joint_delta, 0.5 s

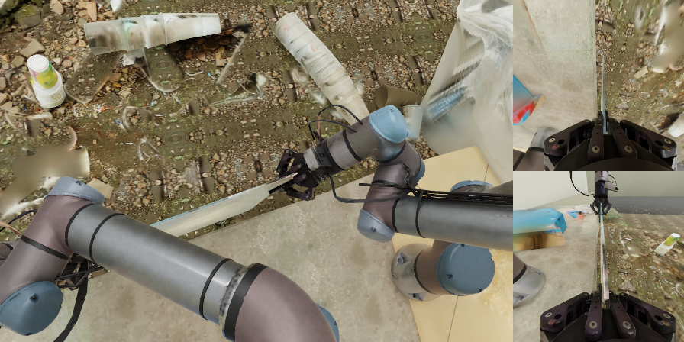R joints -44 -92 -142 -3 122 144, 312 139 313, -5 70 -71, 100 4 -3, 6. L joints 136 -74 100 -93 -110 138, 296 554 310, 0 -51 -86, 100 4 -2, 6. Camera 160 386 1232, 21 -23 -95, -33 -93 15

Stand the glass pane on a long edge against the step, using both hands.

R555476429650433525495 L531490565422475550495
